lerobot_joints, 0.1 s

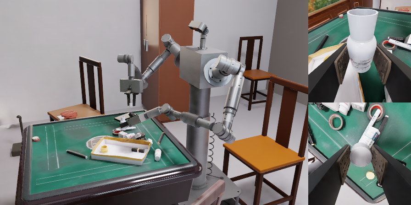R joints 143 -99 -94 -94 35 124 4, 400 -109 178, 7 17 -98, 70 -71 -7, 29. L joints 61 75 -36 -105 7 39 -48, 507 94 130, 66 -58 -48, -71 -69 -15, 34. Camera 902 1674 862, -33 -88 -34, -94 35 0
{"right_j1.pos": 143.2, "right_j2.pos": -98.6, "right_j3.pos": -94.4, "right_j4.pos": -94.1, "right_j5.pos": 34.7, "right_j6.pos": 124.4, "right_j7.pos": 3.7, "right_grip.pos": 38, "left_j1.pos": 60.9, "left_j2.pos": 75.0, "left_j3.pos": -36.2, "left_j4.pos": -105.2, "left_j5.pos": 7.2, "left_j6.pos": 39.2, "left_j7.pos": -47.8, "left_grip.pos": 43}

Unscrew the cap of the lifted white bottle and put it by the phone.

{"right_j1.pos": 136.6, "right_j2.pos": -97.3, "right_j3.pos": -94.2, "right_j4.pos": -96.8, "right_j5.pos": 31.4, "right_j6.pos": 126.3, "right_j7.pos": 10.0, "right_grip.pos": 23, "left_j1.pos": 64.4, "left_j2.pos": 75.3, "left_j3.pos": -42.4, "left_j4.pos": -99.4, "left_j5.pos": 7.2, "left_j6.pos": 31.6, "left_j7.pos": -50.2, "left_grip.pos": 30}
